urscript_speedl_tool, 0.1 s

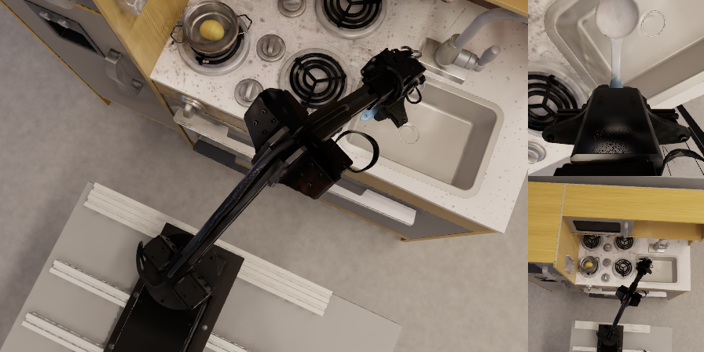R 190 771 246, -1 100 -1, 57 0 -82, 17. Camera 832, 0 99 17, 100 0 0

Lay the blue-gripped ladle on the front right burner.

speedl(in_tool([-0.098, -0.113, -0.008, 0.01, -0.16, -0.52]), a=5)
rq_move(255)
